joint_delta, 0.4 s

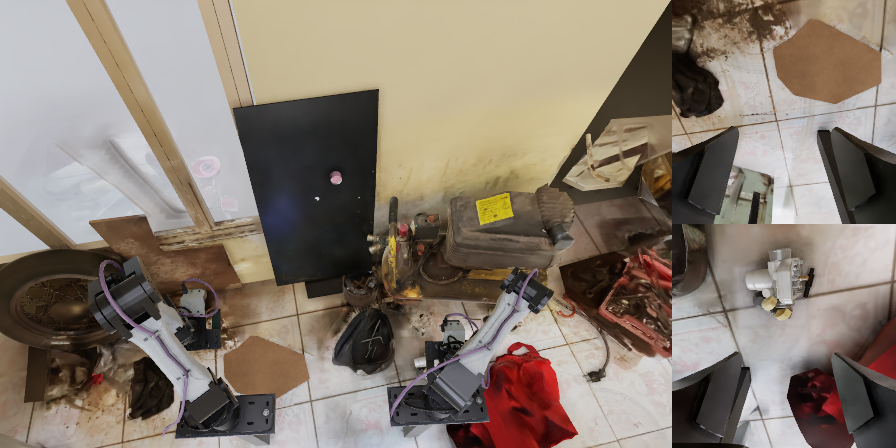R joints -46 176 34 70 -18 -42, 146 -336 172, 43 0 -90, -2 -100 -2, 87. L joints 36 122 26 26 15 33, 217 355 324, 41 -1 -91, -1 -100 1, 87. Camera -148 -25 1443, 54 -1 -84, -5 -100 -2

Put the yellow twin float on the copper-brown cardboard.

R479573530548478476500 L499501501494498499500
